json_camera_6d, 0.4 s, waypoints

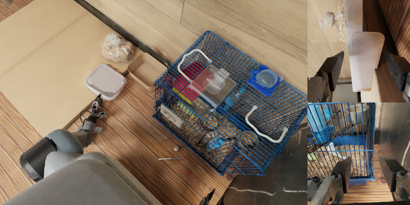R 265 379 751, 60 -48 64, 75 62 -24, 41. L -359 -36 1236, 21 -88 42, -4 42 91, 58. Camera 1197, 0 -36 -93
{"right": {"position": [0.265, 0.379, 0.751], "rotation": [0.280, -0.625, -0.729, 0.748, 0.618, -0.242], "gripper": 0.041}, "left": {"position": [-0.359, -0.036, 1.236], "rotation": [0.976, 0.210, -0.056, -0.038, 0.418, 0.908], "gripper": 0.058}}

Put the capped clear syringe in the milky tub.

{"right": {"position": [0.265, 0.379, 0.751], "rotation": [0.280, -0.625, -0.729, 0.748, 0.618, -0.242], "gripper": 0.040}, "left": {"position": [-0.359, -0.005, 1.215], "rotation": [0.977, 0.204, -0.069, -0.031, 0.455, 0.890], "gripper": 0.058}}
